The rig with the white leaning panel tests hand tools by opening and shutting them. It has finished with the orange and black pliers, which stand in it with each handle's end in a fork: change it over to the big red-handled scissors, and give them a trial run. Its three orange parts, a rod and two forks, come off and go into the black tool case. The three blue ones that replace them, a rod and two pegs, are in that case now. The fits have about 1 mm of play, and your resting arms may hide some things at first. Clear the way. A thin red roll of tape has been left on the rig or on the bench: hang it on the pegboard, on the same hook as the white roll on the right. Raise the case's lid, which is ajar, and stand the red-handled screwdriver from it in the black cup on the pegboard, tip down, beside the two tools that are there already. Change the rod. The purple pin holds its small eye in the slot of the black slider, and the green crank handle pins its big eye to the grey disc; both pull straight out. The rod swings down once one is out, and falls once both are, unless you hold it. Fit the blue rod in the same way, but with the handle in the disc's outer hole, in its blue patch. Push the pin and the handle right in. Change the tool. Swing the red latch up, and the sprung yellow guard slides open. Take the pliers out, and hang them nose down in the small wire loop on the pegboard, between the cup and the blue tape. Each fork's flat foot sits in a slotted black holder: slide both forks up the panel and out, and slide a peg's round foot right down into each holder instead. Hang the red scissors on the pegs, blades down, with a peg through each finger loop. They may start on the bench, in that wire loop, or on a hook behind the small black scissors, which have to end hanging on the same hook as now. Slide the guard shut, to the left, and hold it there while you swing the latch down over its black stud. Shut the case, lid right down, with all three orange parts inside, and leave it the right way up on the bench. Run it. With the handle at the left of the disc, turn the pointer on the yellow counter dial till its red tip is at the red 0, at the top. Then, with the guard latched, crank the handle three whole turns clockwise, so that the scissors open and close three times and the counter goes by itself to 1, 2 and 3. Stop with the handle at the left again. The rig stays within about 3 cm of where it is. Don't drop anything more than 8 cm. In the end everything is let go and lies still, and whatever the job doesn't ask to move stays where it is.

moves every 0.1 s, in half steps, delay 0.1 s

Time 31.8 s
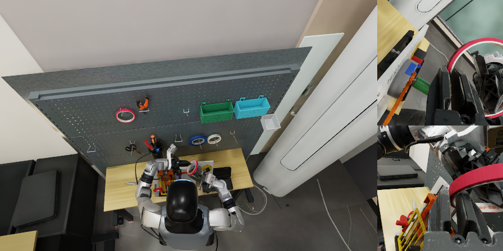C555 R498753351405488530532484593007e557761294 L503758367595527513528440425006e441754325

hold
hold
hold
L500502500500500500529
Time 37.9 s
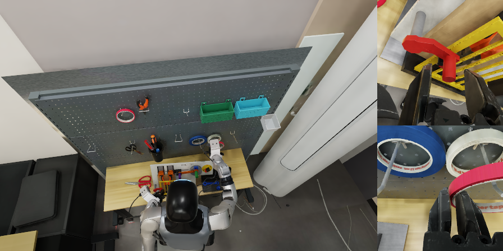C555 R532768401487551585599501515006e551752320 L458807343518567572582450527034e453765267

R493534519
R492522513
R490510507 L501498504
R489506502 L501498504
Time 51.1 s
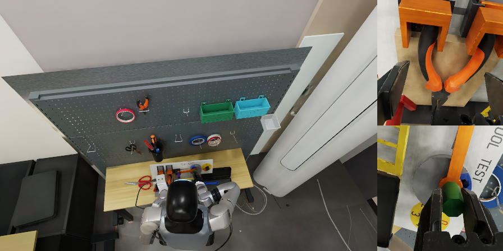C555 R507781364479550584466416542019e551744327 L466797358498559580600498503080e449770280

R498530479492490470490e490522492
R499526481492496481490e494528484
R499522481493500490490
R502522482490498492490
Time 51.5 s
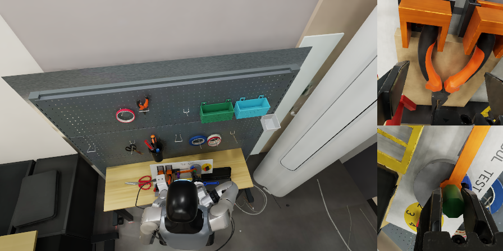C555 R506782363481552583454420539019e550744328 L466797358498559580600498503080e449770280

R503522483491498494490
R503520486491498494490
R505518489492500496490
R506516491494500494490
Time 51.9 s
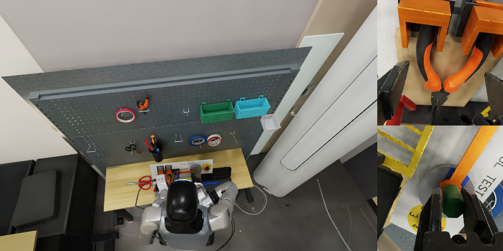C555 R506784362481555582452422541019e549745327 L466797358498559580600498503080e449770280

R504514492495500496490
R506512494
R504512495
R504512495
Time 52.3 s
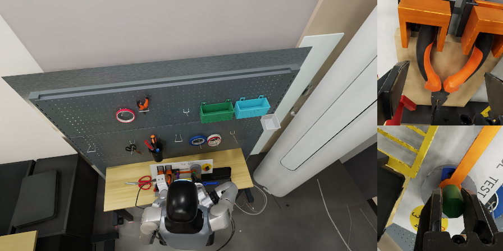C555 R506784361481555581452423541019e549745327 L466797358498559580600499503080e449770280

R506512494
R504510495
R504510495
R506512494
R504512495
R504512495
R504512495
R504510495496500498522 L496500505500498500460
R504508495498500497522 L493500507500494500460
R503502501502500499515 L493500507500496500473
R500494507 L498502504499498498484
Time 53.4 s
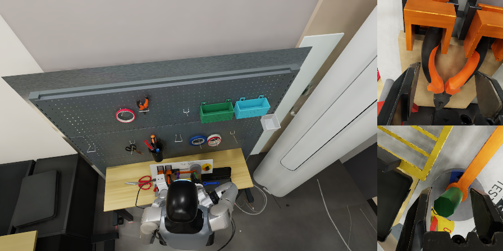C555 R506786360481559579451425544038e549746327 L465797358497559580600499505057e450770280

R501492502503502505500 L498502504499498498484
R501488497502504511500e517514479 L498502504500498500484
R502482489498508523500e529524464 L498496494
R501474487498510530500 L501492483
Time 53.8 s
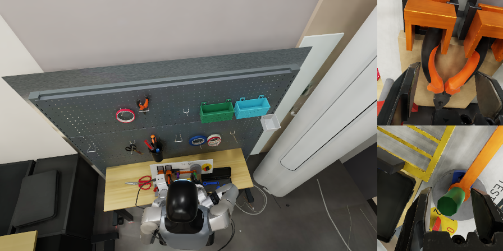C555 R506786358481559578455424547039e551747324 L465797358497559580600499505057e450770280

R508470490495512549500 L504484466
R516470494494512567500 L508480454
R524470503494512577500 L513472436511506491490
R512460514499508580500 L519466420519512482490
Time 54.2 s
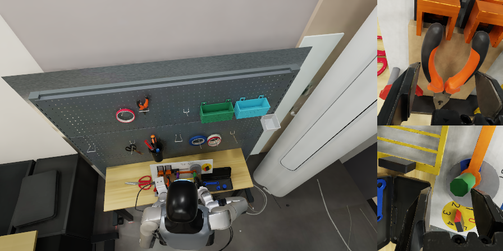C555 R510786354471559576483419556039e562751309 L464795352495560580600499507057e449767273

R511458519502506578500 L536432418544522461490
R514462517500506572500 L555394427568528443490
R519472514500506560500 L562360485575524440490
R517478510497506550500e510490464 L564350534570520446490
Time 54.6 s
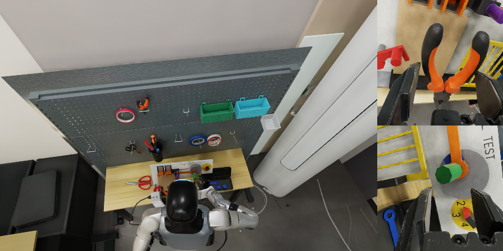C555 R513781354452544576521422559039e570748294 L470786337517541590597477492057e444755258

R514486507499506534500e503496476 L559352581555510460490
R512490507500504524500 L551368594537502468490
R508494504501502512500 L546386604523496480490
R508500502 L542398606514494488490
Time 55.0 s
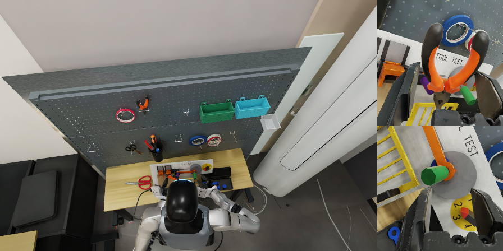C555 R514779355446534577538429559039e571747290 L480761352527503596590463476057e447762267

R507502500 L536406608508490497490
R507504500 L532412609503486505490
R507504500 L524412607501476519490
R507504500 L520418605495468532490
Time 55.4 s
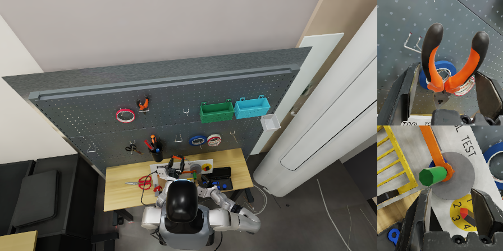C555 R514778356445533577539429559039e571747290 L487739372520491598590463478057e458771296

R507504500 L506434588493466550490e544434649
R507504500 L491448573492464563490e521426618
R506504501 L485472568492474553490
R504502499 L491480569495484539490
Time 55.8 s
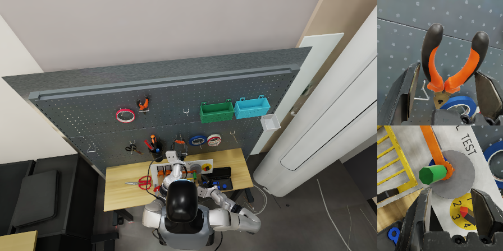C555 R515779356446534577539429559039e571746290 L488725386504493600599490496057e466762322

L490492557497492524490
L496490544500496514490
L498490523
L499486513
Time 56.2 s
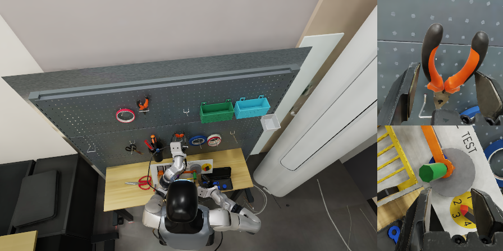C555 R515779356446534577539429559039e571746290 L487725395500497600600506500057e465756329

L501486504
L499484503
L499484503
L499484503
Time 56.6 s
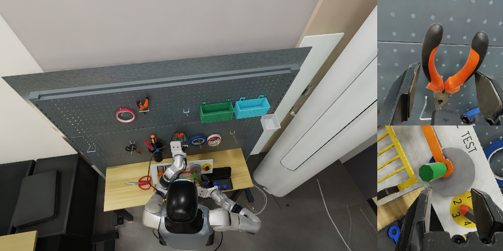C555 R515779356446534577539429559039e571746290 L487725396500497600600506501057e465755329

L499484503
L499484503
L499484503
L499484503
L498488501
L498494501
hold
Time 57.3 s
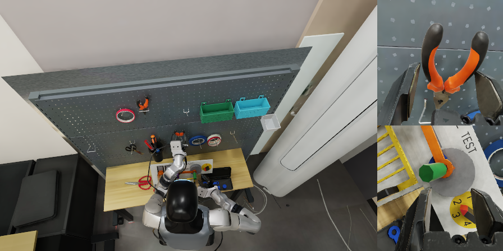C555 R515779355446534577539429559039e571746290 L487723396500495600600506501057e465755330

hold
L498504504
L497510507497500499490
L495518511494500499490
L497528514492500498490
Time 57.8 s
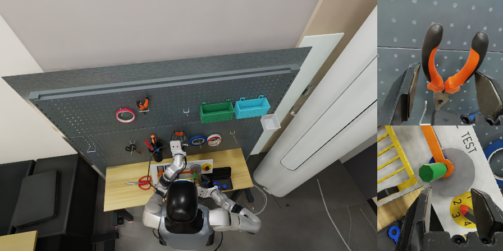C555 R515779355446534577539429559039e571746290 L487724397499495600600506501057e464755330

L497536517488500496490
L497542517485502496490
L496552522478502496490
L498562526474502493490
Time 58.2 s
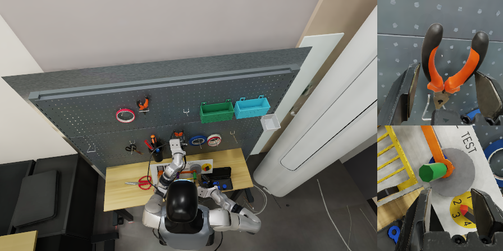C555 R515779355446534577539429559039e571746290 L485729399499502600600505501057e464755329

L499564527472502495490
L501558526472504495490
L503548522478504496490
L504546517482502495490
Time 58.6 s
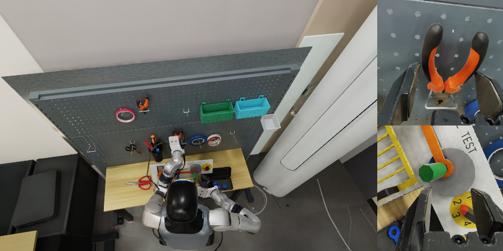C555 R515779355446534577539429559039e571746290 L484740404499517598600503501057e464755329

L505536511488502496490
L506522508492502496490
L507512503495504496490
L507504500
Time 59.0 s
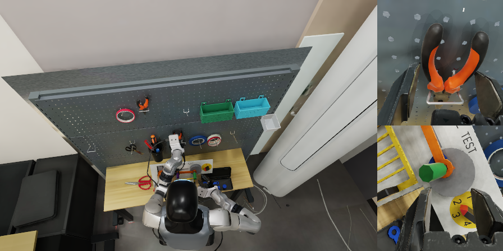C555 R515779355446534577539429559039e571746290 L484745406499525597600502501057e465755330

L508500497
L508500497
L506500498
L506500498
L506500498
L506500498
L506500498
L506500498
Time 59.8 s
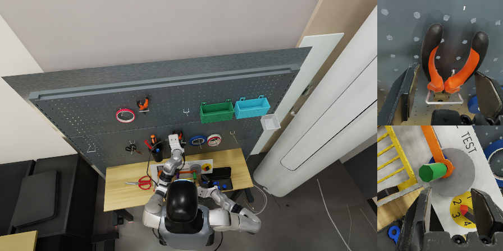C555 R515779355446534577539429559039e571746290 L484746406499525597600501500057e465755330

L504500499
L503500498
hold
hold
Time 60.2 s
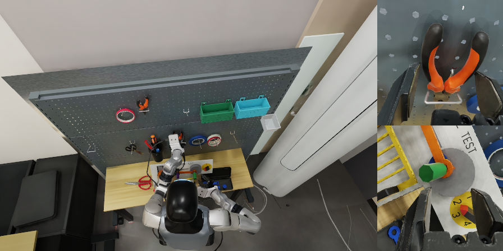C555 R515779355446534577539429559039e571746290 L484746406500525597600501500057e464755330

hold
hold
R500500500500500500480 L502500499498500501520
R500500500500500500480 L500500500500500500520
R500502500500500500489 L500500500498500501514
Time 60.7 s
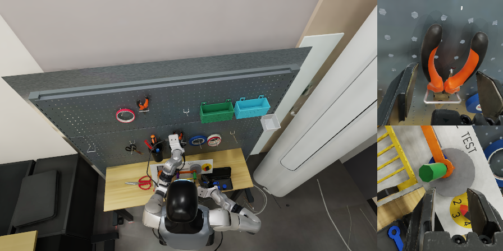C555 R515779355446534577539429559026e571746290 L485745406501525597600501499067e464755330

hold
L498500489
L497498478
L493494447500498500500
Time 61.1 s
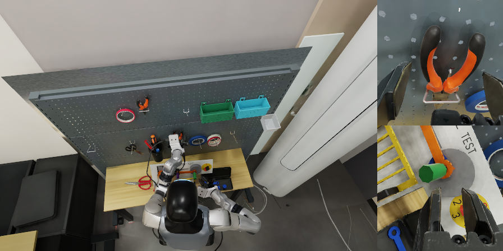C555 R515779355446534577539429559020e571746290 L485745405501525597600501499075e465755329

L490494425
L472520401506486494500
L454550391511476491500
L431566390510470483500
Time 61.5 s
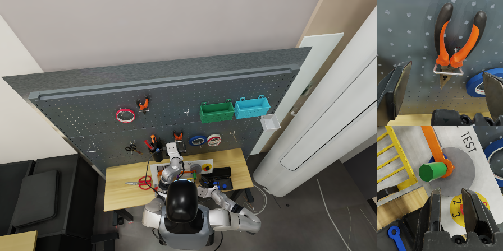C555 R515779356446534577539429559020e571746290 L481748392496525597600497504075e465762321

L421554396513468479500
L402552407506468477500
L393556415500470476500
R487496492503496498500 L385560425493470476500
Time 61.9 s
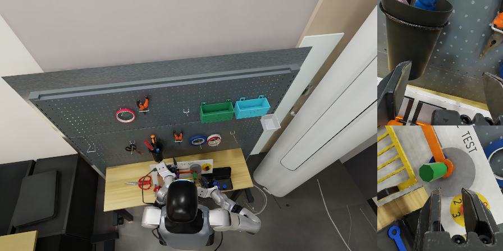C555 R515779355446534577539429559020e571746290 L466761373481525595596486523075e459772296

R476494482509494496500 L378566433488470475500
R442492474519488489500 L373574440479470473500
R413492471526482485500 L368582444472468473500
R378494480528474477500 L369592448461464473500
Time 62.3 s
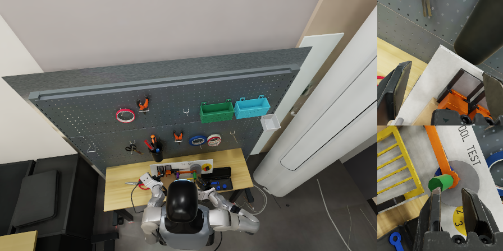C555 R509778353443530577535424556020e569749291 L445773362469536588587474541075e454771281

R359498487529468471500 L371610447448464472500
R364506490525470466500 L376620451437462470500e454500543
R381516491525474462500 L380624450427460467500e445496566
R414522505519488463500 L399616457426462465500
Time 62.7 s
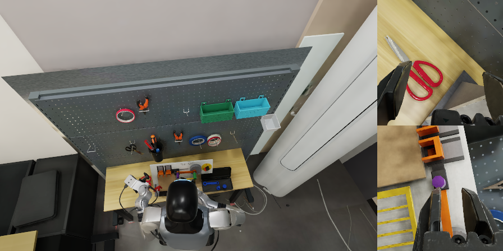C555 R484776351434526570514412545020e556760301 L424788357460563567572476565075e449770285

R433522518515500466500 L414606459429464463500
R461522524509508474500 L434588462437472467500
R476516521507508481500 L448572465447478471500
R494512513502506489500 L467556469458484477500
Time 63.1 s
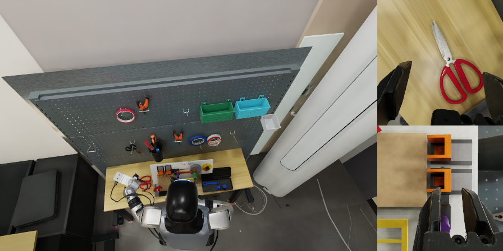C555 R472779354437531571497408538020e544763308 L409802354465588532554491583075e441767301

R496500505 L477540472470488484500
L487526477480494492500
R497494499 L489514481488496496500
R496494501 L492508484493498500500
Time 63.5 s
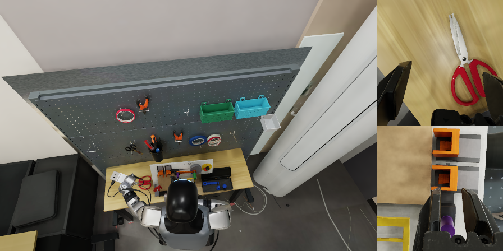C555 R472781355440534573495408539020e542763309 L407807353473594518549498587075e437764307

R496492501 L491504487
R496492501 L491502487
R496492501 L491502487
R496494501 L491502487
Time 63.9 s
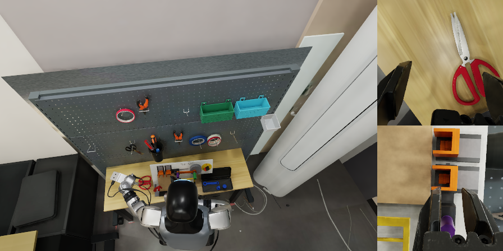C555 R472781355440534573495408538020e542763309 L407808352473595517549498587075e437764307

R496492501 L491504487
R497494499 L491504489
R497494499 L493502490
R497494499 L493502490
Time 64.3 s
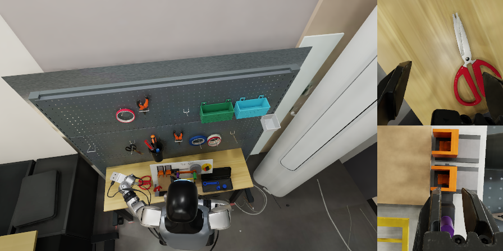C555 R472781355440534573495408538020e542763309 L406808352473595516548499588075e437764307

R497496499 L494502492
R497494499 L494502492
R497496499 L494502492
R497496499 L494502492
R497496499 L494502492
R497496499 L496504493
R497496499 L497504495
R497496499 L498502497
hold
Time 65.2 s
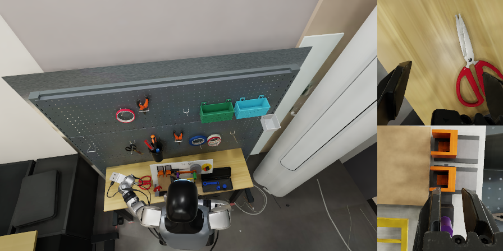C555 R472780355440533573495408538020e542763309 L406808351472595515548500588075e437763307

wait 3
R494502509
R491506518503502501500
R481514532
R478518543500506500500
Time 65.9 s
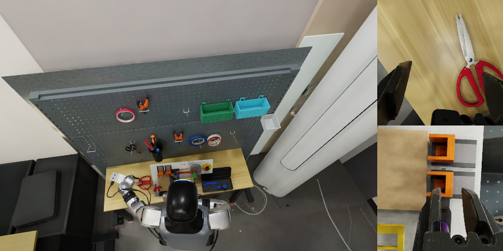C555 R470780357439532573495407536020e540763310 L406808351472595515548500588075e436763307

R481518537
R490516528
R499512517
R499504510
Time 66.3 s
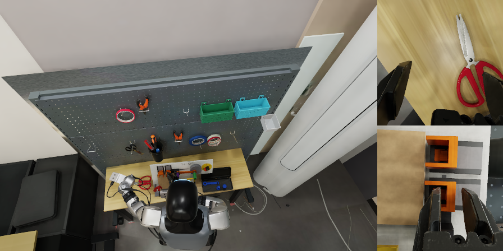C555 R467783362441532574495407536020e536763312 L406808351472595515548500588075e436763307

R502502506
R502500506
R503500505
R502500503
R502500503
R502500503
hold
R502500503
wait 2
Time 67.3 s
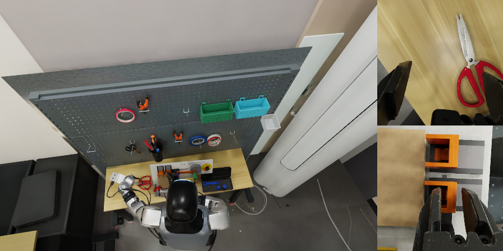C555 R467783363441532574496407537020e535763313 L406808351472595515548500588075e436763307

hold
hold
R501502502500500500479 L500500500500500500460
R499504503502500499479 L500500500500500500460
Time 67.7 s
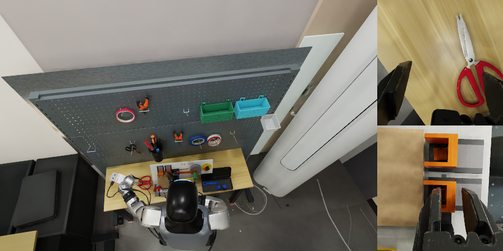C555 R467783363441532574496407537014e535763313 L406808351472595515548500588069e436763307

R499502503502500499492 L500500500500500500460
R501502502500500500492 L500500500500500500473
R502494506499502498492 L500500500500500500485
R501482509 L500500500500500500495
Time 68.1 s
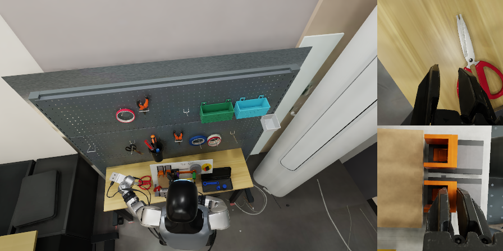C555 R466783363441531574496407536008e535762313 L406808351472595515548500588019e436763307

R502470513
R501456519
R502458518
R501462516
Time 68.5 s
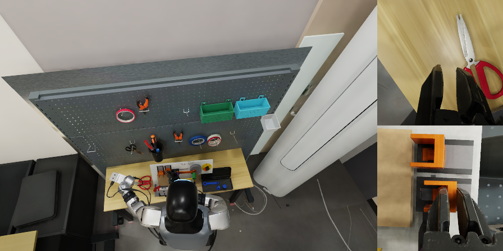C555 R466779364441534574495408538008e535761315 L406808351472595515548500588016e436763307

R502476511
R503490505
R532472486499504510492
R559450470496508519492
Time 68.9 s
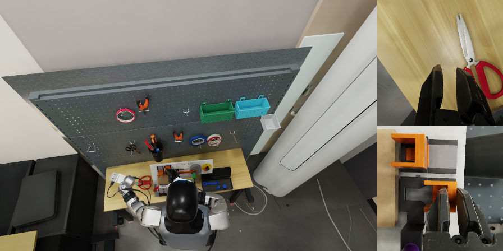C555 R466775365441532574496407538008e536760316 L406808351472595515548500588016e436763307

R605442480490518531492
R630440500485526539492
R651460507479534541492
R653470498478538539492
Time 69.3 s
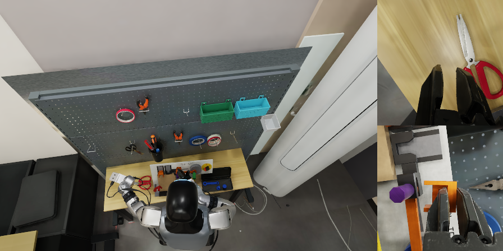C555 R486770363447531579516412545008e549761307 L406808351472595515548500588016e436763307

R652498490473544535492
R650514486471550532492
R644544485465554533492e510492397 L508506502
R641562487461558531492e493498413 L515512504
